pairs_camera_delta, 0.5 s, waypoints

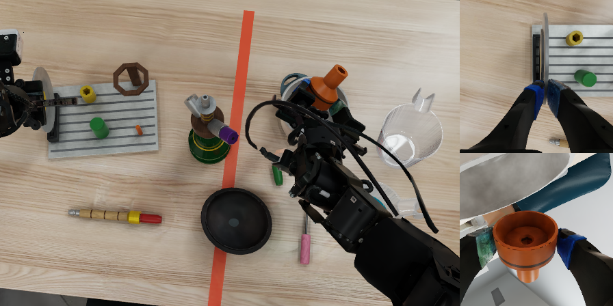R 141 -94 874, 12 -68 72, -85 -45 -28, 52. L -291 -75 834, -2 -14 99, 100 -8 1, 3. Camera 897, 0 -31 -95

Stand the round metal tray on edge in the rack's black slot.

R: position x=+2 y=+2 z=+1 rotation rx=-0.1 ry=+0.1 rz=+0.0 grip=-15 | L: position x=-1 y=+3 z=+5 rotation rx=-0.3 ry=-0.2 rz=+0.2 grip=-3
